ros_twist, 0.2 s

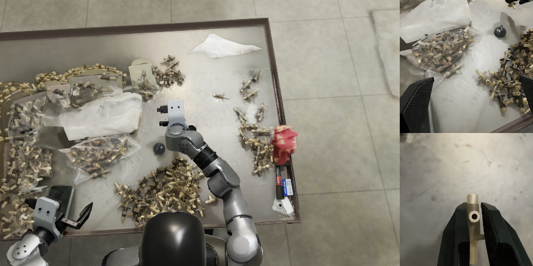R 424 10 48, 66 0 -75, 1 -100 1, 12. L 161 272 206, 73 -33 -60, -39 -92 3, 82. Camera 61 -49 985, 31 -1 -95, -7 -100 -1

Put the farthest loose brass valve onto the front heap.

right_twist: {linear: {x: -0.001, y: -0.003, z: 0.002}, angular: {x: 0.00, y: 0.00, z: 0.00}}
right_gripper: {position: 0.000}
left_twist: {linear: {x: 0.000, y: 0.000, z: 0.000}, angular: {x: 0.00, y: 0.00, z: 0.00}}
left_gripper: {position: 0.082}
